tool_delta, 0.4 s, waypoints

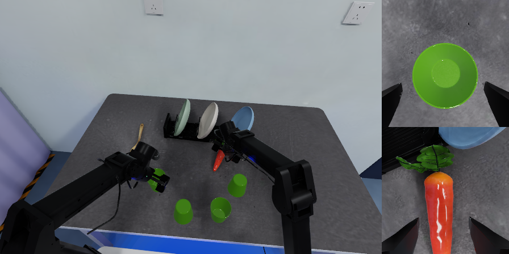R 170 743 539, -4 91 42, 87 24 -43, 55. L -136 702 385, 19 92 35, 88 0 -47, 92. Camera 798, 2 72 69, 100 -2 0

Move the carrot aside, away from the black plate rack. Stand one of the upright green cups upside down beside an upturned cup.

R499496536502499499460 L502501538501501499465
